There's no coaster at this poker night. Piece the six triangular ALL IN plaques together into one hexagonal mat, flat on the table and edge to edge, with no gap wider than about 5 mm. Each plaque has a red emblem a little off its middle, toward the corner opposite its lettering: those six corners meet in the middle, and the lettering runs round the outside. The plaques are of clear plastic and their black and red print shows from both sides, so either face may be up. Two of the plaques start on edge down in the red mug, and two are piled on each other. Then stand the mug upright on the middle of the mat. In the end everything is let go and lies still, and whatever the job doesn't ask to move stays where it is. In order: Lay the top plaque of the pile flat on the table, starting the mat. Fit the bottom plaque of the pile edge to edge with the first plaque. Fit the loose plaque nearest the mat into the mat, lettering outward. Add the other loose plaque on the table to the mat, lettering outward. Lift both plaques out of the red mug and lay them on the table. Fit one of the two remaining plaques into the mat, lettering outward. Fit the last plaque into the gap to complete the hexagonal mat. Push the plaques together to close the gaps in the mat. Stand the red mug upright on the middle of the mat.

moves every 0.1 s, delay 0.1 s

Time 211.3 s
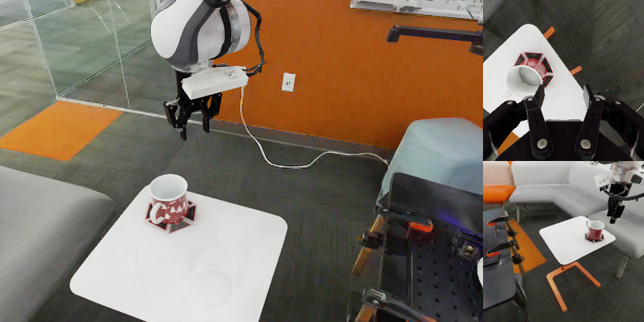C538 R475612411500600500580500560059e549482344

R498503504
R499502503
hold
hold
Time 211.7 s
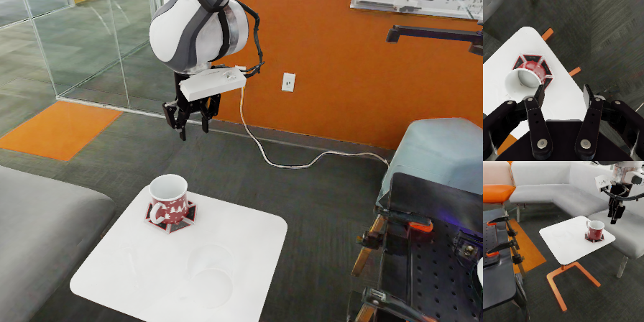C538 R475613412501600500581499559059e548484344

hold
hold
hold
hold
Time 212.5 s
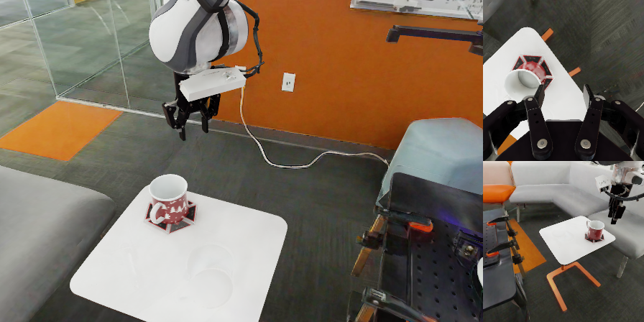C538 R475613412500600501581499559059e548484344

hold
hold
hold
hold
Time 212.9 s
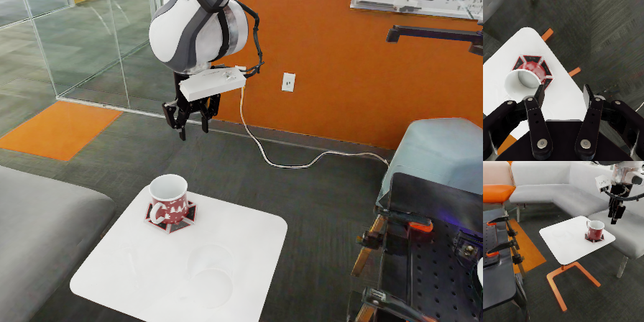C538 R475613412500600501581499559059e548484344

done
